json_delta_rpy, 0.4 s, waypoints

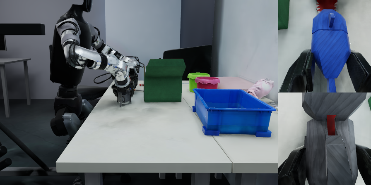R 215 -53 33, 4 65 -76, 100 -7 0, 61. L 229 109 40, -6 -81 -58, -100 7 1, 41. Camera 307 -1138 272, -2 98 -20, 100 2 0

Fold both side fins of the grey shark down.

{"right": {"position": {"x": -1.2, "y": -0.2, "z": -2.2}, "rotation": {"roll": 0.0, "pitch": 0.5, "yaw": -0.4}, "grip": 0.61}, "left": {"position": {"x": -3.8, "y": -28.4, "z": -3.7}, "rotation": {"roll": 0.1, "pitch": 0.2, "yaw": -0.3}, "grip": 0.35}}
